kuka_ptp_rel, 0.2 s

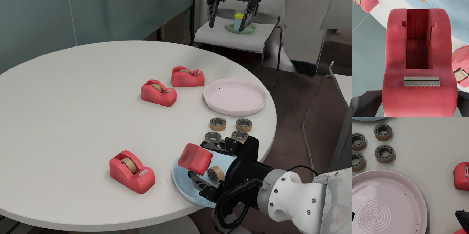R joints -75 -17 76 -98 25 14 81, 365 -251 201, 5 66 -75, 100 -9 0, 72. L joints 100 -11 -30 -115 83 43 16, 318 198 96, 85 -49 -21, 24 70 -67, 50. Camera 192 712 562, 26 -78 -57, -95 -32 0

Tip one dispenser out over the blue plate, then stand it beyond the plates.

L: PTP_REL {A1 0.35, A2 5.63, A3 -0.91, A4 -5.60, A5 -5.83, A6 0.18, A7 1.54}
L: GRIP(8.2)
